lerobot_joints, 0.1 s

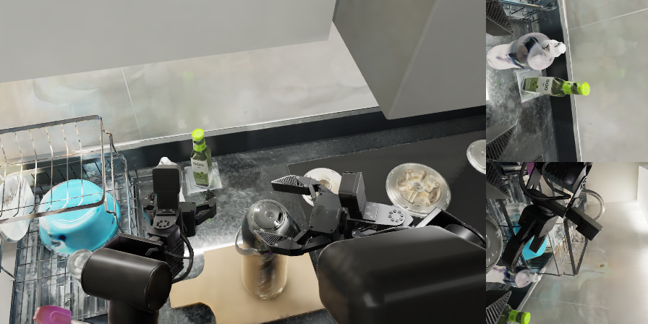R joints -1 -16 24 -150 -6 58 35, 356 84 339, 43 87 -25, 90 -44 0, 103. L joints 0 18 9 -141 46 79 22, 480 226 223, 80 -11 -59, -13 -99 1, 103. Camera -40 163 1068, 57 -8 -82, -13 -99 0
{"right_j1.pos": -0.5, "right_j2.pos": -15.7, "right_j3.pos": 24.2, "right_j4.pos": -149.9, "right_j5.pos": -6.3, "right_j6.pos": 58.5, "right_j7.pos": 34.5, "right_grip.pos": 100, "left_j1.pos": 0.2, "left_j2.pos": 18.3, "left_j3.pos": 8.8, "left_j4.pos": -141.1, "left_j5.pos": 46.0, "left_j6.pos": 79.3, "left_j7.pos": 22.5, "left_grip.pos": 100}

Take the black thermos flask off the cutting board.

{"right_j1.pos": 0.9, "right_j2.pos": -17.7, "right_j3.pos": 25.2, "right_j4.pos": -146.6, "right_j5.pos": -7.6, "right_j6.pos": 53.5, "right_j7.pos": 32.4, "right_grip.pos": 100, "left_j1.pos": 0.2, "left_j2.pos": 18.3, "left_j3.pos": 8.8, "left_j4.pos": -141.1, "left_j5.pos": 46.0, "left_j6.pos": 79.3, "left_j7.pos": 22.5, "left_grip.pos": 100}
